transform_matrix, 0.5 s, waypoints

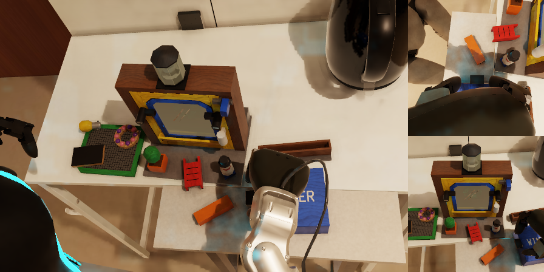R 248 -97 69, -11 50 -86, 98 19 -2, 45, tips -31 56 128, -30 110 124, -56 44 54. L 213 270 169, -14 -32 -94, 92 -39 -1, 32, tips 7 67 131, 4 106 135, 43 41 59. Camera 22 -196 708, 44 27 -86, 21 -96 -20
right matrix: -0.157 0.981 -0.112 0.248 0.846 0.192 0.497 -0.097 0.509 -0.017 -0.861 0.069; gripper: 0.045; thumb: -0.031 0.056 0.128; index: -0.030 0.110 0.124; middle: -0.056 0.044 0.054
left matrix: 0.364 0.920 -0.144 0.213 0.863 -0.391 -0.319 0.270 -0.350 -0.008 -0.937 0.169; gripper: 0.032; thumb: 0.007 0.067 0.131; index: 0.004 0.106 0.135; middle: 0.043 0.041 0.059

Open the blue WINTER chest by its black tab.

right matrix: -0.154 0.982 -0.113 0.245 0.847 0.190 0.496 -0.083 0.508 -0.020 -0.861 0.048; gripper: 0.041
left matrix: 0.364 0.920 -0.142 0.212 0.863 -0.391 -0.320 0.270 -0.350 -0.007 -0.937 0.169; gripper: 0.029; thumb: 0.007 0.066 0.131; index: 0.005 0.107 0.135
